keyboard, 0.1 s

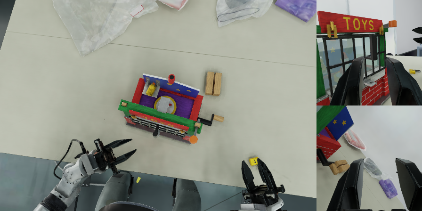R 222 669 24, -36 -18 92, 62 -78 9, 35. L -70 694 69, 87 -35 36, 41 9 -91, 23. Camera 837, 0 97 24, 100 0 0

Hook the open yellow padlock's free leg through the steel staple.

R> d9 f4 w1 e3 j3 x1 L> a8 f5 s2 e1 j3 z37
